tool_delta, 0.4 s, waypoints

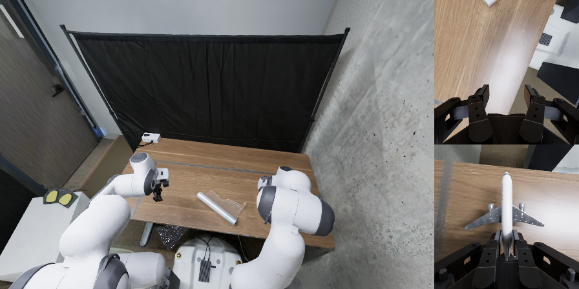R 394 1087 464, -1 95 -31, -100 0 1, 16. L -288 912 477, 7 100 1, 23 0 -97, 50. Camera 1151, 2 72 69, 100 -3 0

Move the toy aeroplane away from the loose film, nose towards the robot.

R480493523499499503485 L500500500500501500499
